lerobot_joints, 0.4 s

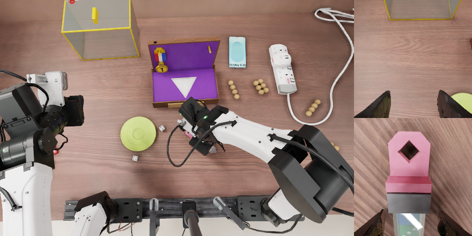R joints 42 104 55 -40 0 -11, 217 -55 16, 1 1 -100, 78 -63 0, 45. L joints 17 58 51 -40 12 12, 295 315 228, 70 2 -72, 3 -100 0, 43. Camera 63 33 785, 30 0 -95, -1 -100 -1
{"right_j1.pos": 42.3, "right_j2.pos": 103.6, "right_j3.pos": 54.8, "right_j4.pos": -40.4, "right_j5.pos": -0.3, "right_j6.pos": -10.9, "right_grip.pos": 47, "left_j1.pos": 16.8, "left_j2.pos": 58.3, "left_j3.pos": 51.1, "left_j4.pos": -39.6, "left_j5.pos": 11.8, "left_j6.pos": 12.4, "left_grip.pos": 45}

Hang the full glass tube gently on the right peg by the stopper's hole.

{"right_j1.pos": 42.7, "right_j2.pos": 106.4, "right_j3.pos": 61.2, "right_j4.pos": -42.3, "right_j5.pos": -0.7, "right_j6.pos": -10.5, "right_grip.pos": 48, "left_j1.pos": 16.8, "left_j2.pos": 58.3, "left_j3.pos": 51.1, "left_j4.pos": -39.6, "left_j5.pos": 11.8, "left_j6.pos": 12.3, "left_grip.pos": 46}
